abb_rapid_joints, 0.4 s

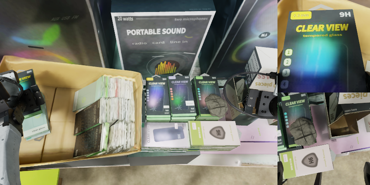R joints -29 76 85 -72 -7 -13, 272 -357 998, 47 -12 -87, -25 -97 0, 98. L joints 27 83 63 -22 4 6, 380 408 924, 69 27 -67, 34 -94 -3, 96. Camera 48 23 1537, 47 -3 -88, -5 -100 0
T_ROB_R: MoveAbsJ [-29.3,75.7,85.5,-71.7,-7.4,-13.0], vmax, fine, tool0;
T_ROB_R: g_MoveTo 97.8;
T_ROB_L: MoveAbsJ [26.8,83.1,62.8,-21.7,3.8,6.1], vmax, fine, tool0;
T_ROB_L: g_MoveTo 96.4;

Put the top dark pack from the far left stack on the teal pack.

T_ROB_R: g_MoveTo 98.1;
T_ROB_L: MoveAbsJ [32.3,90.7,55.4,-11.1,10.7,11.4], vmax, fine, tool0;
T_ROB_L: g_MoveTo 83.2;
